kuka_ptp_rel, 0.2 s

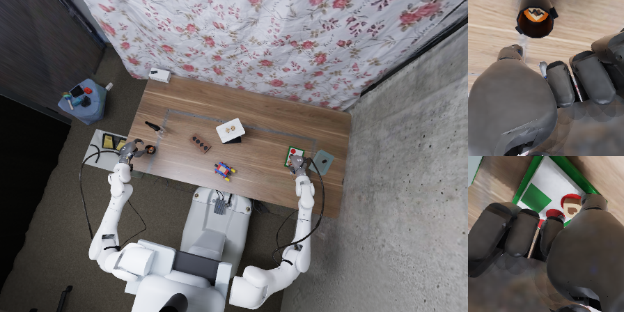R joints -43 -50 -16 -81 -48 12 26, 610 -386 25, 6 -1 -100, -100 5 -6, 38, tips -29 -146 235, -26 -192 234, 0 -139 141, 17 -145 132, 34 -150 121. L joints 86 45 -25 -119 27 36 -27, 464 524 114, 26 -23 -94, 59 81 -3, 36, tips -43 146 235, -42 191 234, -8 139 139, 10 147 132, 30 150 125. Camera 310 -83 1305, 19 5 -98, 25 -97 0

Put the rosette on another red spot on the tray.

R: PTP_REL {A1 -0.41, A2 -0.77, A3 0.96, A4 -1.92, A5 0.91, A6 -0.33, A7 1.74}
R: GRIP(40.5)
L: GRIP(38.7)
